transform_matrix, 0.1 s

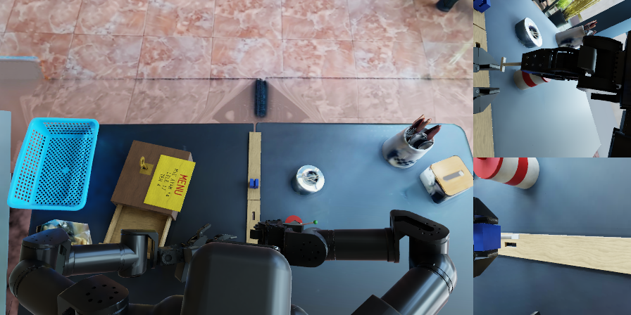R 305 -75 110, 39 13 -91, -9 99 10, 26. L 259 20 100, 32 -90 -29, -91 -22 -34, 19. Camera 40 -1 1257, 40 2 -92, 8 -100 1
right matrix: -0.919 -0.088 0.385 0.305 -0.042 0.991 0.126 -0.075 -0.393 0.099 -0.914 0.110; gripper: 0.026
left matrix: -0.247 -0.914 0.323 0.259 -0.374 -0.217 -0.902 0.020 0.894 -0.343 -0.288 0.100; gripper: 0.019

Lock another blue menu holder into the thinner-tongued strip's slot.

right matrix: -0.936 -0.052 0.349 0.341 -0.035 0.998 0.054 -0.054 -0.351 0.038 -0.936 0.112; gripper: 0.000
left matrix: -0.162 -0.911 0.380 0.246 -0.404 -0.290 -0.868 0.048 0.900 -0.294 -0.321 0.105; gripper: 0.020
